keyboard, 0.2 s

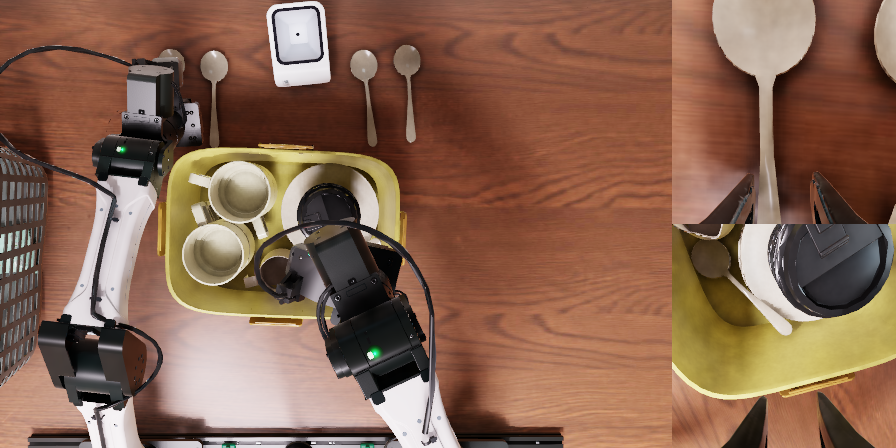R 44 787 -112, 0 99 13, 22 -13 97, 23. L -243 996 113, -2 94 34, 100 1 3, 26. Camera 1018, 1 100 -7, 100 -1 0

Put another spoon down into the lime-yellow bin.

R> d19 w43 i4 e11 j3 x1 L> d1
